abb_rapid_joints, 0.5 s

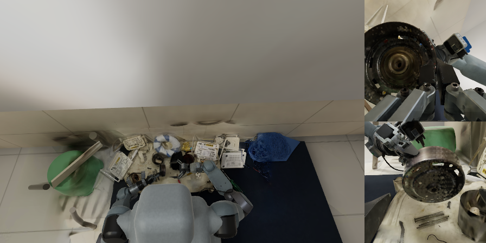R joints -55 61 -10 68 21 27 -62, 319 33 182, 0 98 -18, 100 0 0, 101. L joints 84 -67 -24 -75 -49 14 70, 297 84 213, 47 -88 6, -50 -21 84, 4. Camera 32 -42 1548, 45 -3 -89, -4 -100 1
T_ROB_R: MoveAbsJ [-54.6,61.5,-9.5,68.3,21.4,26.8,-62.1], vmax, fine, tool0;
T_ROB_R: g_MoveTo 101.4;
T_ROB_L: MoveAbsJ [83.9,-66.9,-23.6,-74.9,-49.2,13.9,70.3], vmax, fine, tool0;
T_ROB_L: g_MoveTo 4.2;

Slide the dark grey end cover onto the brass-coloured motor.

T_ROB_R: MoveAbsJ [-52.7,66.4,-11.6,65.4,18.2,26.2,-60.3], vmax, fine, tool0;
T_ROB_L: g_MoveTo 0.0;
